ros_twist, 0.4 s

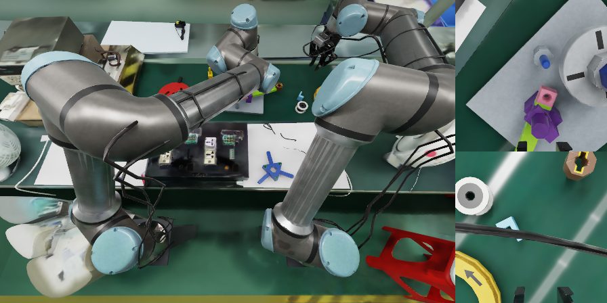R 769 -411 153, 0 0 -100, 81 58 0, 30. L 669 -102 146, 16 -19 -97, 77 63 0, 27. Camera 76 1 753, 38 0 -93, 1 -100 0

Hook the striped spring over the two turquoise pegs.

right_twist: {linear: {x: 0.000, y: 0.000, z: 0.000}, angular: {x: 0.00, y: 0.00, z: 0.00}}
right_gripper: {position: 0.029}
left_twist: {linear: {x: 0.000, y: 0.001, z: -0.001}, angular: {x: 0.00, y: 0.00, z: 0.00}}
left_gripper: {position: 0.028}
